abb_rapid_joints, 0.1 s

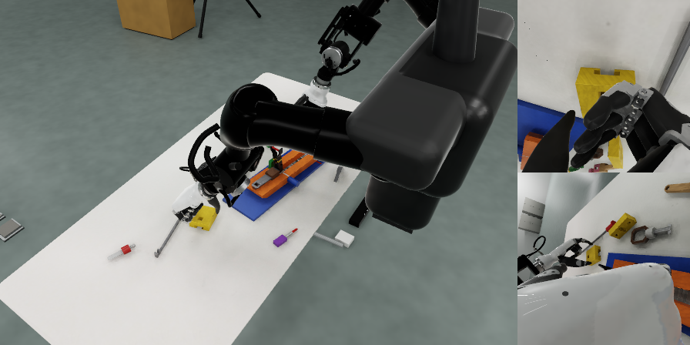R joints 111 -16 -43 100 81 -26 -6, 386 -57 166, 49 75 -45, 13 -57 -81, 88, tips -34 87 226, -23 191 197, -40 120 158, -60 125 150, -80 130 142. L joints -89 19 60 -79 18 27 11, 455 235 31, 7 -50 -86, 95 30 -10, 70, tips 35 101 227, 27 186 204, 41 123 159, 61 128 151, 82 134 144. Camera -118 796 841, 43 -62 -65, -82 -57 0
T_ROB_R: MoveAbsJ [111.1,-16.4,-42.6,99.6,80.8,-26.5,-6.5], vmax, fine, tool0;
T_ROB_R: g_MoveTo 87.8;
T_ROB_R: Set_thumb [-34.5,87.3,225.9];
T_ROB_R: Set_index [-23.2,191.2,197.5];
T_ROB_R: Set_middle [-39.5,119.9,158.5];
T_ROB_R: Set_ring [-60.1,124.9,150.0];
T_ROB_R: Set_little [-80.2,130.0,142.1];
T_ROB_L: MoveAbsJ [-88.9,19.2,59.7,-79.3,17.9,27.0,10.7], vmax, fine, tool0;
T_ROB_L: g_MoveTo 70.2;
T_ROB_L: Set_thumb [35.3,100.5,226.6];
T_ROB_L: Set_index [26.9,185.9,204.4];
T_ROB_L: Set_middle [40.9,122.6,159.0];
T_ROB_L: Set_ring [61.3,127.7,150.9];
T_ROB_L: Set_little [81.7,134.4,144.4];

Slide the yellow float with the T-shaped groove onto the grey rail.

T_ROB_R: g_MoveTo 93.3;
T_ROB_R: Set_thumb [-34.5,87.4,225.9];
T_ROB_R: Set_index [-23.3,190.9,197.7];
T_ROB_L: MoveAbsJ [-88.0,18.7,59.5,-78.4,17.8,26.9,10.5], vmax, fine, tool0;
T_ROB_L: g_MoveTo 76.6;
T_ROB_L: Set_thumb [35.3,100.8,226.6];
T_ROB_L: Set_index [27.0,185.7,204.5];
